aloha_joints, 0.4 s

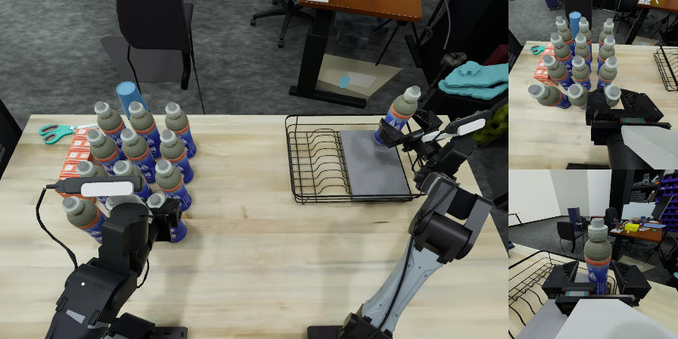R joints -34 138 90 46 -57 0, 587 -452 159, 92 39 -2, 39 -92 -2, 92. L joints -19 43 42 -33 -17 -11, 286 207 217, 84 2 -54, 2 -100 0, 38. Camera -2 -5 848, 50 -2 -86, -1 -100 1
[-0.330, 0.755, 0.731, -0.582, -0.294, -0.196, 0.41, -0.595, 2.402, 1.574, 0.801, -0.993, -0.001, 0.99]

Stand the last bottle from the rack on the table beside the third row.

[-0.334, 0.772, 0.731, -0.583, -0.294, -0.216, 0.73, -0.587, 2.414, 1.626, 0.780, -0.971, -0.009, 0.76]
